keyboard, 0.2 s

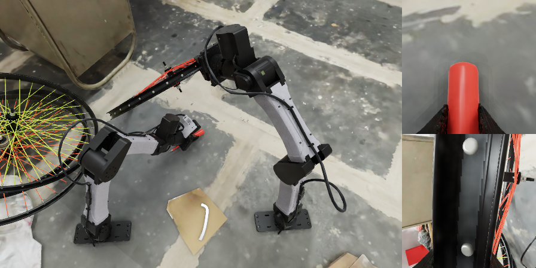R -12 529 552, -55 49 67, 31 87 -38, 25. L -41 945 532, 66 62 43, 55 0 -83, 23. Camera 959, -1 87 50, 100 2 0

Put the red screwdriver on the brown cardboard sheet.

R> x4 L> a14 r24 s12 x23
